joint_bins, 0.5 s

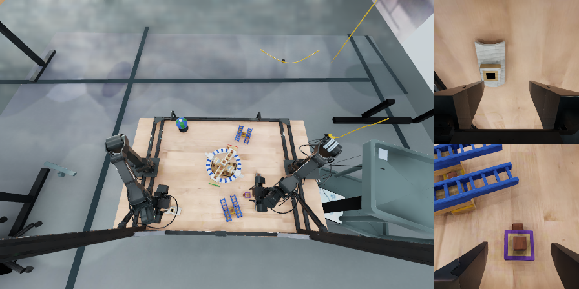R joints 42 87 36 -9 26 36, -158 -170 60, 1 63 -77, 100 -2 0, 54. L joints -65 84 47 -43 -18 -58, -220 304 70, -3 -35 -94, 99 -11 1, 55. Camera -290 22 1046, 41 1 -91, 2 -100 0

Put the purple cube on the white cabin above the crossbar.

128 128 125 132 128 128 175 128 128 128 128 128 128 175
